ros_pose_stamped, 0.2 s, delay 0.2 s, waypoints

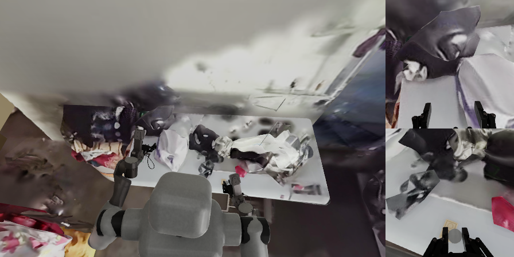R 291 -223 40, 75 23 -61, 30 -96 0, 22. L 466 234 123, 80 -13 -59, -15 -99 2, 70. Camera -103 -25 1227, 53 1 -85, 5 -100 2
right_pose: {position: {x: 0.2914, y: -0.2231, z: 0.0396}, orientation: {x: -0.888, y: -0.134, z: -0.434, w: 0.065}}
right_gripper: {position: 0.0216}
left_pose: {position: {x: 0.4660, y: 0.2338, z: 0.1227}, orientation: {x: 0.890, y: -0.061, z: 0.449, w: 0.042}}
left_gripper: {position: 0.0702}

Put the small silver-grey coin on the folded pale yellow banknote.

right_pose: {position: {x: 0.2971, y: -0.2168, z: 0.0356}, orientation: {x: -0.886, y: -0.133, z: -0.439, w: 0.066}}
right_gripper: {position: 0.0137}
